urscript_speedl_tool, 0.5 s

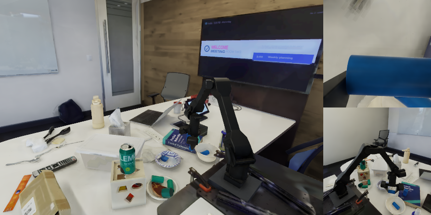R 207 544 895, 2 100 1, 26 -1 97, 56. Camera 636, 1 33 94, 100 -4 0

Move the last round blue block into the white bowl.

speedl(in_tool([-0.156, 0.060, -0.016, 0.06, 0.05, 1.16]), a=5)
rq_move(212)
